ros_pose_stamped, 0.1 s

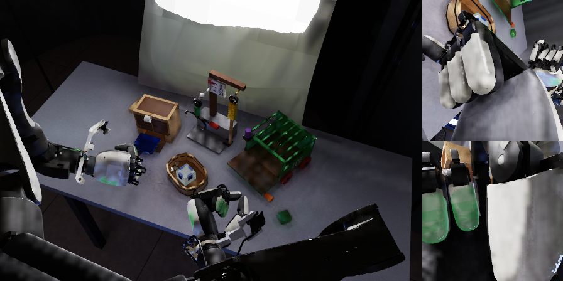R 296 -104 136, 86 -40 -31, -42 -91 0, 0, tips 31 84 72, 35 63 76, 26 77 6, 42 73 -5, 58 70 -17. L 332 238 50, 56 4 -83, 6 -100 0, 14, tips 19 -89 70, 21 -52 84, 10 -74 11, 26 -74 1, 43 -74 -10. Camera -126 -221 880, 57 27 -77, 41 -91 0
right_pose: {position: {x: 0.2959, y: -0.1037, z: 0.1364}, orientation: {x: 0.791, y: -0.173, z: 0.573, w: 0.126}}
right_gripper: {position: 0.0000}
right_thumb: {thumb_x: 0.0305, thumb_y: 0.0842, thumb_z: 0.0723}
right_index: {index_x: 0.0347, index_y: 0.0625, index_z: 0.0755}
right_middle: {middle_x: 0.0258, middle_y: 0.0767, middle_z: 0.0063}
right_ring: {ring_x: 0.0425, ring_y: 0.0731, ring_z: -0.0053}
right_little: {little_x: 0.0581, little_y: 0.0704, little_z: -0.0169}
left_pose: {position: {x: 0.3322, y: 0.2380, z: 0.0498}, orientation: {x: -0.955, y: -0.029, z: -0.294, w: 0.010}}
left_gripper: {position: 0.0144}
left_thumb: {thumb_x: 0.0193, thumb_y: -0.0887, thumb_z: 0.0704}
left_index: {index_x: 0.0213, index_y: -0.0519, index_z: 0.0838}
left_middle: {middle_x: 0.0105, middle_y: -0.0738, middle_z: 0.0109}
left_ring: {ring_x: 0.0264, ring_y: -0.0739, ring_z: 0.0009}
left_little: {little_x: 0.0427, little_y: -0.0738, little_z: -0.0097}

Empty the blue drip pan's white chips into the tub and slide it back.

right_pose: {position: {x: 0.2948, y: -0.1049, z: 0.1336}, orientation: {x: 0.790, y: -0.172, z: 0.575, w: 0.125}}
right_thumb: {thumb_x: 0.0307, thumb_y: 0.0842, thumb_z: 0.0722}
left_pose: {position: {x: 0.3383, y: 0.2381, z: 0.0361}, orientation: {x: -0.955, y: -0.026, z: -0.297, w: 0.010}}
left_gripper: {position: 0.0000}
left_thumb: {thumb_x: 0.0193, thumb_y: -0.0889, thumb_z: 0.0705}
left_index: {index_x: 0.0213, index_y: -0.0518, index_z: 0.0838}
